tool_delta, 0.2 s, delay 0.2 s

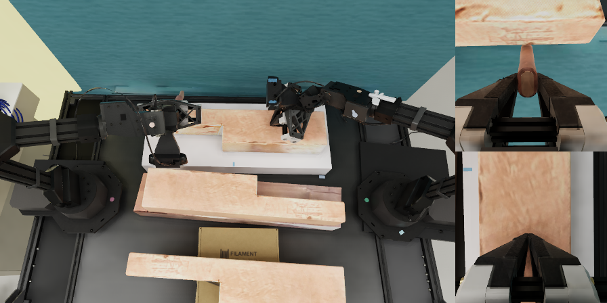R 125 760 373, -50 87 4, 4 -3 100, 0. L -141 704 383, -4 82 57, -100 -4 -1, 18. Camera 915, 0 94 35, 100 0 0

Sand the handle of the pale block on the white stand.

R491496513503496500500 L496407486504503499482
